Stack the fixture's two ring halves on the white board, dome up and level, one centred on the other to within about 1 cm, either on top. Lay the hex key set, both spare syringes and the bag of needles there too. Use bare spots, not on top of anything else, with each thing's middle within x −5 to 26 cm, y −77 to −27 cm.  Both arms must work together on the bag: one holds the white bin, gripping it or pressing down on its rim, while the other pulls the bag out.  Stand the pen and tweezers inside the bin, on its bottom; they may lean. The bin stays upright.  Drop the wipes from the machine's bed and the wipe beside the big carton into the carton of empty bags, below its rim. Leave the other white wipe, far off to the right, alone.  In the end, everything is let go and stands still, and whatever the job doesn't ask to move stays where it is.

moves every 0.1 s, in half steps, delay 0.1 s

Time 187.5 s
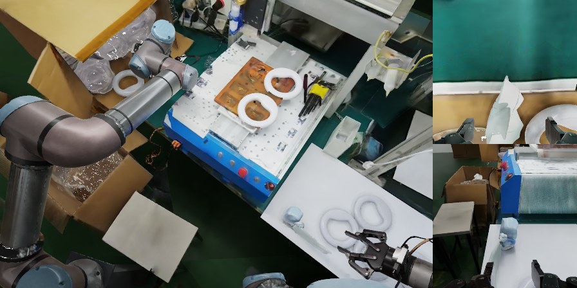C565 R593719266437562547560500580050 L430734443468591525438500422087

hold
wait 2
L497506503499502498481
L496514506499504498481
L493520510497506499481
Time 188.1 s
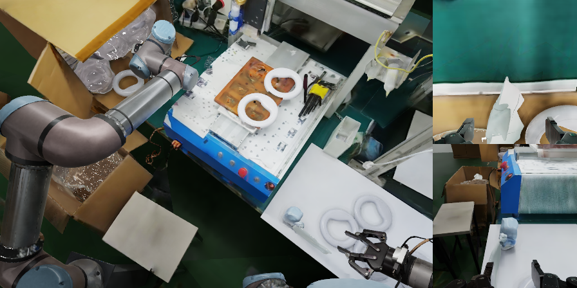C565 R593719266437562547560500580050 L431735443468591525438500422087

L490522511
L488522512497504499495
L491520513
L491518513499504498500
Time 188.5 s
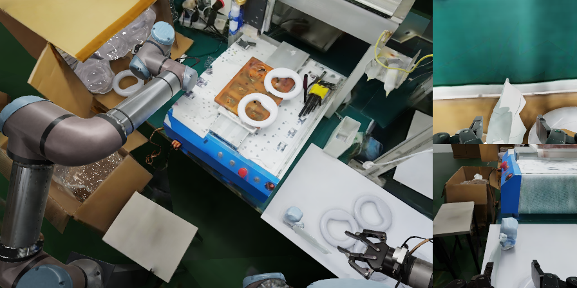C565 R593719266437562547560500580050 L430737444469592525436499423068

L492516510
L492514510
L493514510
L493512510499502498500
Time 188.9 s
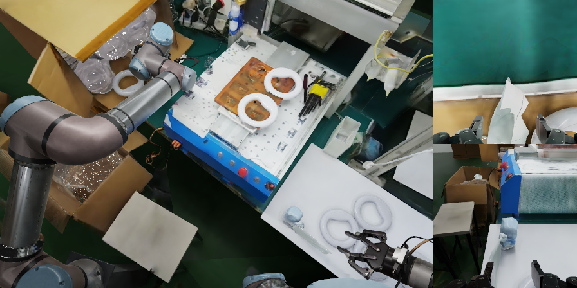C565 R593719266437562547560500580050 L429740446470592525435499424068

L493510510
L494510507
L494508507
L494508507
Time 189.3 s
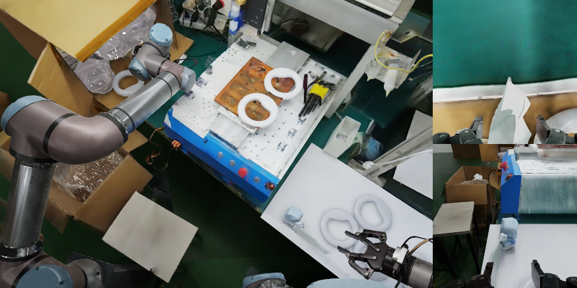C565 R593719266437562547560500580050 L429741446471592525434499425068

L494506507499502498500
L494506507
L494504505
L494504505
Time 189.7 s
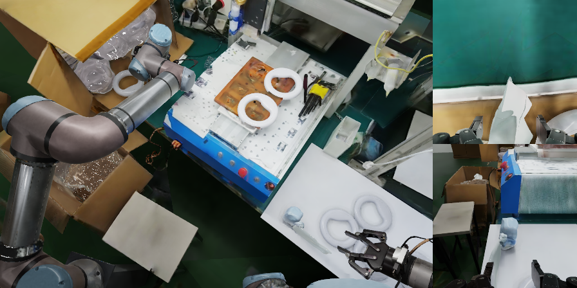C565 R593719266437562547560500580050 L429742447471593525434499425068

L495504504
L495506504
L496506506
L496506506
